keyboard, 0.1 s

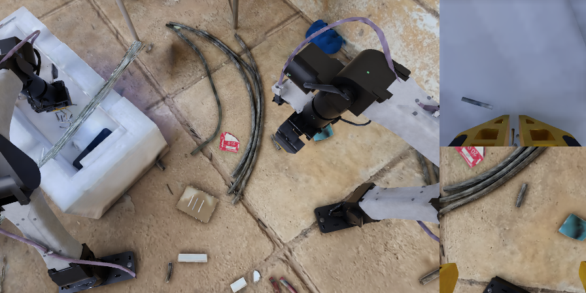R 171 585 255, -11 99 11, 71 0 70, 94. L -492 710 393, -7 98 18, 94 1 34, 6. Camera 796, -3 94 34, 100 3 0

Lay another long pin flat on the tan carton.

L> s1 x1
